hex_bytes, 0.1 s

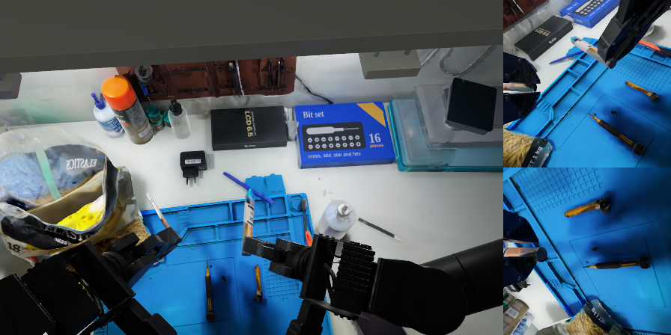R -2 750 181, -53 76 37, -80 -59 5, 17. L -137 690 174, 33 81 48, -65 57 -51, 12. Camera 833, 0 91 41, 100 0 0

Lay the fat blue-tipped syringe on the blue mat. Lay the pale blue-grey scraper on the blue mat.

93F81D7EF8C9842745FFF9138CC84375D87394AFFF
